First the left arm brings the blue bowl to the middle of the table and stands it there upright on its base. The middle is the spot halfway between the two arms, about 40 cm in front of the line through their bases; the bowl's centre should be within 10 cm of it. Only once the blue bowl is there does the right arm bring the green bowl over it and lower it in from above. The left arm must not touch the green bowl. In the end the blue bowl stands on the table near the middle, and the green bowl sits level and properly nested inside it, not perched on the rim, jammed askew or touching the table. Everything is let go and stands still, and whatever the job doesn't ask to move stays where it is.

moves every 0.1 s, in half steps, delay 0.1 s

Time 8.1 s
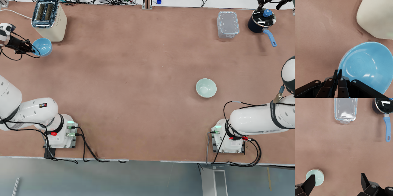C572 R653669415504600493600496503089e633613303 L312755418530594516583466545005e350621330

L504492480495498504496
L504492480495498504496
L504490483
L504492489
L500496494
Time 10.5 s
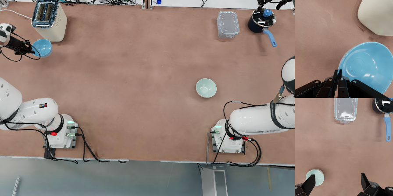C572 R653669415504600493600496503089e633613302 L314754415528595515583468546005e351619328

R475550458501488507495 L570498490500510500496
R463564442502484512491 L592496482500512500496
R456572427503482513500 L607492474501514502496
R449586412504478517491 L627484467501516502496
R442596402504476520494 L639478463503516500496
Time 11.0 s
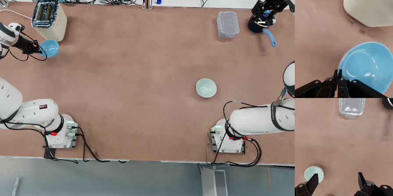C572 R650681410501599490599500511080e632612298 L326756416529595511586469540005e355618327

R439608394504474520489 L655474457503518500496
R436614391504474520493 L664474452504520502496
R433620391504474520488 L668476451504522502496
R435622393505474522493 L670478450504522502496
R434622396505474522488 L667480449504522502496
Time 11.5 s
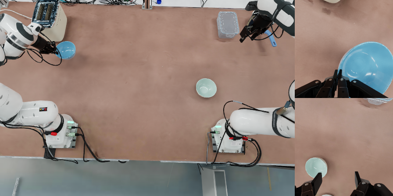C572 R640703394493599487596510526065e632610286 L356754413530595507591469528005e361615321

R437622399505474522494 L663482450504522502496
R438620403505474522488 L661484452504522502496
R439622407504474523494 L661486454506522500496
R444616416505476522491 L660486456504520499496
R448614424505476522500 L660488456504520499496
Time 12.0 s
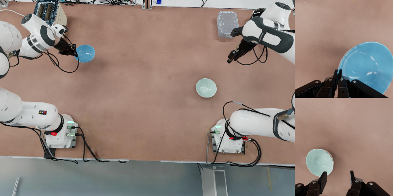C572 R629729377484597484588521542050e632610280 L388753408529596503595471513005e368613316

R452602438506480519500 L659488459503520497496
R457596447504482517500 L659490459503520497496
R463586463502488512500 L659494464503520497496
R471580475502494509500 L661498470503518497496
R477568485 L662504477502520499496
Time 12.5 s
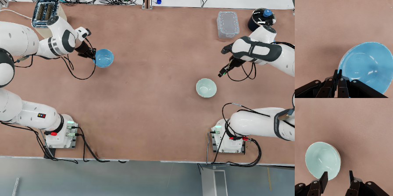C572 R621748365478596482580528552046e633610282 L420752400528596500596472498005e374613315

R482558492 L663510482499520498496
R488540495 L663518484500522500496
R492526499 L664524489500522500496
R494514502 L660530490500516500496
R494508502 L658532491499508498496
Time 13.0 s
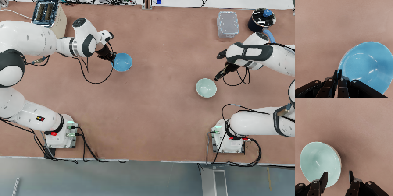C572 R619756363477596482580529553046e632611288 L451753395528596497595472484005e382616320

R494504502 L645536492
R496504501 L635538492
R496504501 L617542495
R496504501 L604544495
R497504503 L582546501
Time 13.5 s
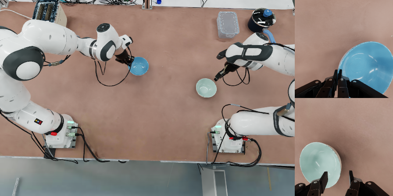C572 R619756363476596482580530553046e632611289 L477759392528596496594472482005e392623330

L565548502
L542546506
L528542508
L515528508
L509516508
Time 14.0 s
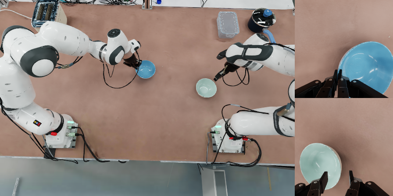C572 R618757364475595483579530553046e632611289 L487768391528596495594472482005e400630336

L506504508
L504500505
L503500503
hold
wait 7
R496514495 L500500500500500500532
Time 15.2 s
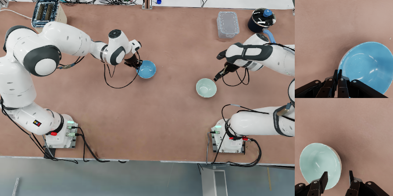C572 R618757363475595483579530553046e632611289 L488769391528596495594471482005e401631337

R492528491 L500500500500500500532
R487550485499500498491 L500500500500500500531
R486564480499500498491 L500500500500500500518
R487560482499500498486 L494486500500500500506
R491550484499498498494 L487472500
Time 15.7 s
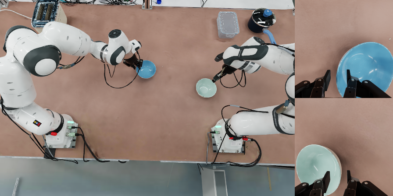C572 R617761363475595484580530552037e631611293 L488769392528596495594471482036e401631337

R494532490499498498485 L476446502
R494516492499498498490 L463422500
R493506495500500500469 L444404496
R493500498500500500478 L426396490
R496498498502500499479 L416402482
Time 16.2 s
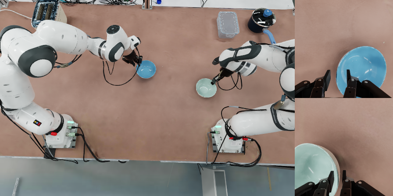C572 R616768361475595483580530552014e629612300 L486761395529596497594471482036e397628334

R496498498502498499494 L408410476
R496498498 L406418470
R496498498 L403424467494504500500
R497498497 L420442465494504500500
R500498494 L416446466496504498500
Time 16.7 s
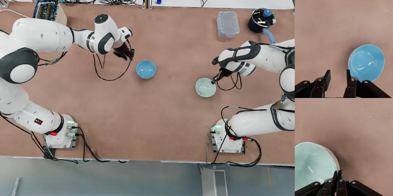C572 R615768361476596483579529553004e629612300 L474746397528596497595472483036e388620325

R502498496 L413448466
R503498495 L403446467
R503498495 L420456468
R502482496 L416456469
R502466496 L410458469
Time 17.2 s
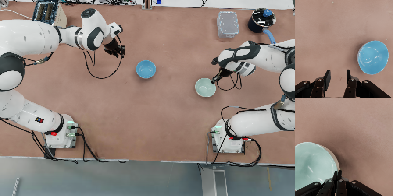C572 R615768361476596483579529554004e629612299 L461738397527596497595473483036e382615316

R502462496 L424466470
R492436499 L427470470
R483414499 L433472468
R483418499 L449478468
R475418505 L460482468497504497500
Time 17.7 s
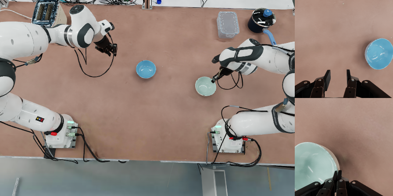C572 R614763362476596483580529553004e630611294 L450734397527596497595473483036e377613310

R472428508 L470486468496504495500
R472438508 L477488470496504495500
R475446508 L478490471496504495500
R478454511 L481490472496502495500
R479460510 L482492470496502495500
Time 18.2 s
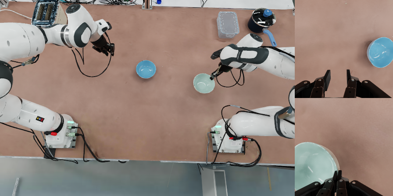C572 R608754363475596485580529553004e631610285 L447733396527596497595473482036e376612308

R481466511 L484490472496502495500
R481468508 L484490472496504495500
R481470508 L485490476
R482472507 L489492483
R485472507 L497496490
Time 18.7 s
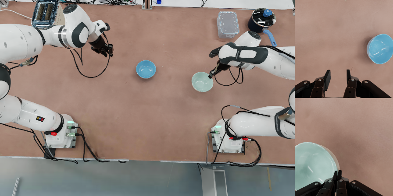C572 R605752364475596485580529553004e630610284 L446732394528596495594472482036e375612306

R485472507 L502500496
R487474506 L504504499
R490476503 L505504503
R493478504 L504504505
R494478502 L502504506
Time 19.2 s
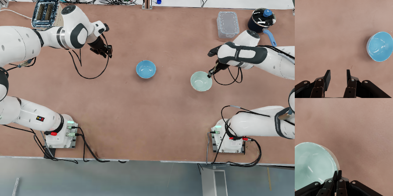C572 R603751365475596485580529553004e630610284 L445731392528596495594471481036e374611303

R494478502 L502504506
R494478502 L504504505
R497480503 L504504505
R500486503 L504504505
R503492500 L504504505
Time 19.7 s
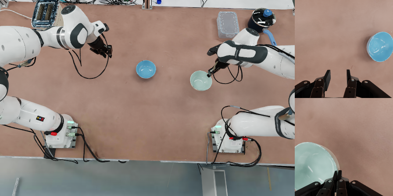C572 R602749366476596483580529553004e630610284 L445731392528596495594471481036e374611303

R504498499 L504502505
R504500499 L504502505
L505500506
L505498506
L505498506
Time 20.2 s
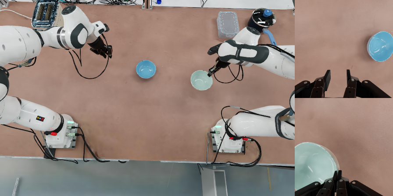C572 R603748366476596483580529553004e631610283 L445732392528596495594471481036e375611304

L504498505
hold
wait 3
R487500503
R474498509
R452494517
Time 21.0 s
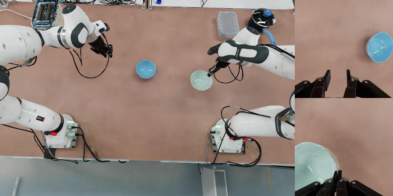C572 R602748366476596483579529553004e631610283 L445732393529596495594471481036e375611304

R436490526
R413488537
R397490543
R377496553
R361502559495504504496
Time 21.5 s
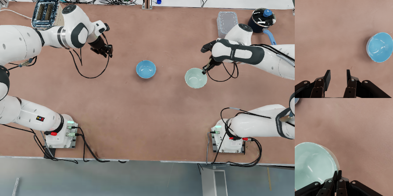C572 R591744369478596485579527555004e629610284 L445732393529596495594471481036e375611304

R346508566494504505496
R336512569494504505496
R331516573494504508496
R327520574494504508496
R327524574494504508496
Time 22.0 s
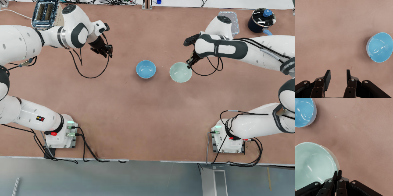C572 R567740377479597485579526555004e623612295 L445732393529596495594471481036e375611304

R325528576495504507496
R331532573495504507496
R337538571495502504496
R354544567
R369548562
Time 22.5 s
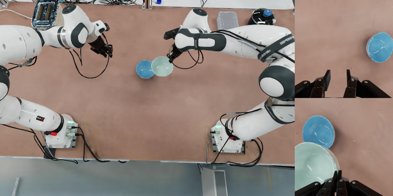C572 R539740387477596485579528554004e613617310 L445732393529596495594471481036e375611304

R388550554
R401552548
R421550536
R432550529
R449544520
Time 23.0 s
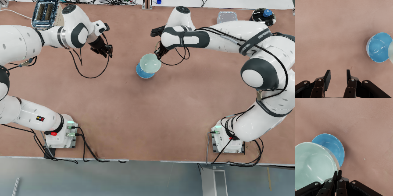C572 R524744394477596485579527554004e605624320 L445732393529596495594471481036e375611304

R462538514
R472532511
R477528507
R478526505
R480526504
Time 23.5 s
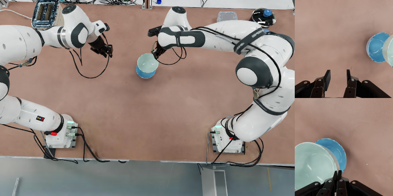C572 R519746397477596485579528554004e602627324 L445732393529596495594471481036e375611304

R480526504
R483526504
R488520505
R494510505
R498500504
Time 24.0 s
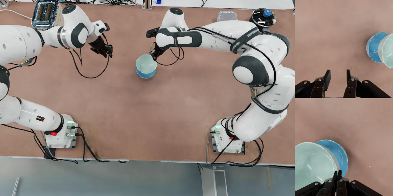C572 R517750397477596483579529554004e600629326 L445732393529596495594471481036e375611304

R503494503
R504492499
R505494496
R505496493
R505496493
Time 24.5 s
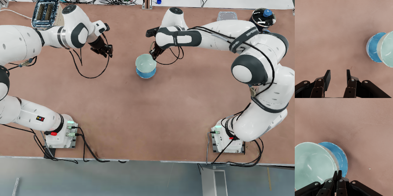C572 R516750398476596483579529553004e600630327 L445732393529596495594471481036e375611304

R505496493
R506496495
R506496495
R506496495
R506496495
R506496495
R506498495
R505500496
R503502497
hold
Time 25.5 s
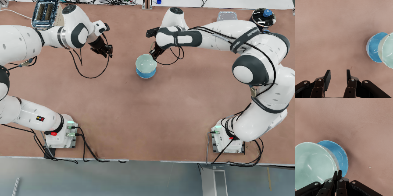C572 R517749397476596483579529553004e601630326 L445732393529596495594471481036e375611304

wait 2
R498500504
R498500504
R495514504500500503496
R495530504
R493546504500500506496
R491558505500500506496
R487562506499500508496
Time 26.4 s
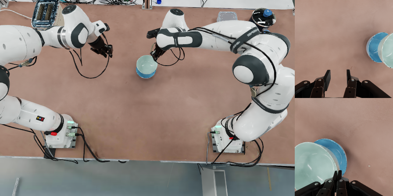C572 R518751396477596483580529553004e601630327 L445732393528596495594471481036e375611304

R484556509499498508496
R481548508499498508496
R478540508499498508496
R477536507499498508496
R477534507499498508496
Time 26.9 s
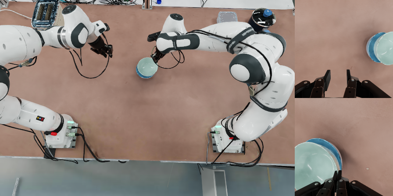C572 R519759396477596484580528553004e600632329 L445732393528596495594471481036e375611304

R477532507499498508496
R478534505499498508496
R480534507497498508496
R480530507497498508496
R480526507498498510496
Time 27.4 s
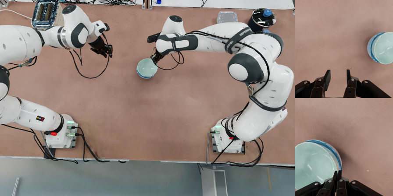C572 R519762396477596483580528553004e599633330 L445732393528596495594471481036e375611304

R478520508499500508496
R475516508499500508496
R477516507499500508496
R477516507499500508496
R480516507498500507496
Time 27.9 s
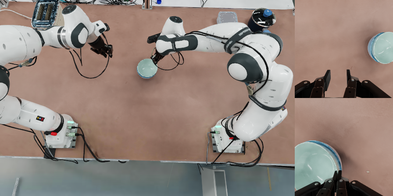C572 R519763396476596484580529553004e599634331 L445732393528596495594471481036e375611304

R484512506497498505496
R488506508
R492500506
R495496504
R499496498
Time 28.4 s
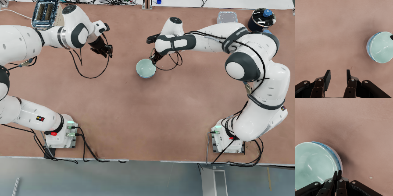C572 R516765397473595483578532554004e598636332 L445732393528596495594471481036e375611304

R500496494
R502496493
R503498495
R502498496
R503498497
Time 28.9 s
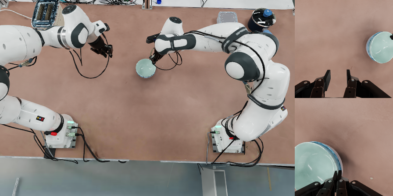C572 R516765397473595482578532554004e598636333 L445732393528596495594471481036e375611304

hold
hold
hold
R503498500502502499532
R503498500502502499532
